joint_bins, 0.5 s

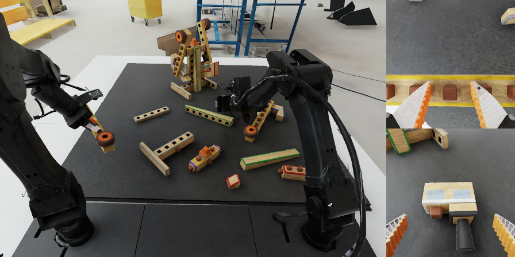R joints 19 137 77 27 5 2, 581 -146 41, 84 13 -52, 16 -99 0, 90. L joints 24 88 56 -44 25 73, 309 337 129, 35 -30 -89, -78 -62 -10, 41. Camera -218 11 557, 77 0 -64, 1 -100 1

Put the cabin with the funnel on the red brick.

127 138 142 124 124 127 253 128 128 128 128 128 128 128
